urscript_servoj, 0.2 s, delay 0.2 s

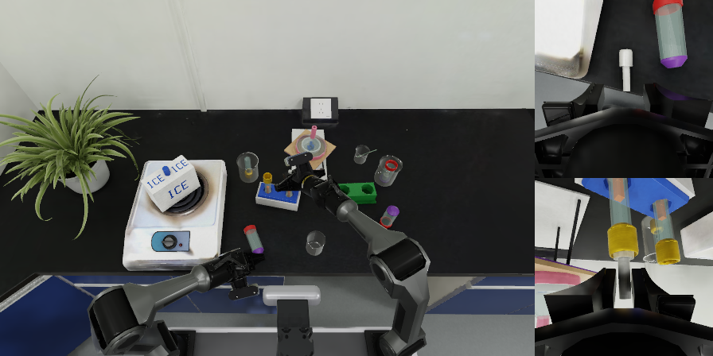R joints 28 110 -81 1 14 6, 479 -43 162, 71 36 -61, -41 91 7, 15. L joints -54 84 -48 26 53 98, 217 126 91, 37 9 -92, 22 -97 -1, 43. Camera -117 17 998, 57 1 -82, 0 -100 -2
servoj([0.4894, 1.9189, -1.4218, 0.0116, 0.2503, 0.0985]) # right
rq_move(210) # right
servoj([-0.9485, 1.4742, -0.8363, 0.4482, 0.9286, 1.7127]) # left
rq_move(128) # left

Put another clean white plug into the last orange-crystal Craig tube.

servoj([0.4913, 1.9228, -1.4228, -0.0129, 0.2515, 0.1174]) # right
rq_move(170) # right
servoj([-0.9369, 1.5729, -0.7254, 0.5421, 0.7295, 1.5722]) # left
rq_move(130) # left
